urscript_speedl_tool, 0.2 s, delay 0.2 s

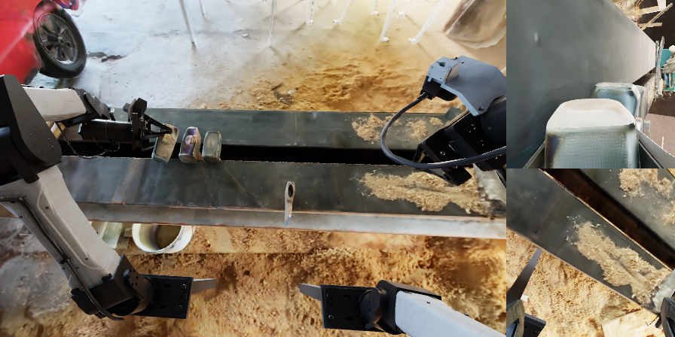R 288 283 179, 6 96 29, 82 -21 53, 98. L -270 512 372, 85 47 23, 49 -87 -5, 49. Camera 549, -2 89 45, 100 2 0

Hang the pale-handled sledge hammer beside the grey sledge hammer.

speedl(in_tool([0.000, 0.000, 0.000, 0.00, 0.00, 0.00]), a=5) # right
rq_move(0) # right
speedl(in_tool([0.003, 0.000, 0.002, 0.00, 0.00, 0.00]), a=5) # left
rq_move(240) # left
